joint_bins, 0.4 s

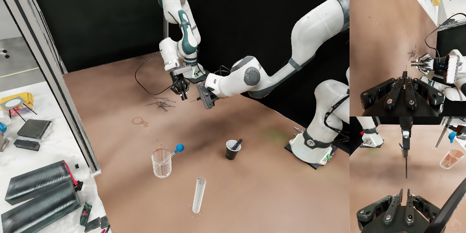R joints -24 23 70 -137 31 168 -82, 387 -68 168, -1 60 -80, 100 3 1, 16. L joints -27 -1 -18 -136 -77 149 20, 386 67 241, 3 -73 -68, 0 -68 73, 2. Camera 924 659 789, -41 -64 -65, -84 54 0

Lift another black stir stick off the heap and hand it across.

91 100 152 113 129 108 110 47 134 101 130 109 176 124 90 0
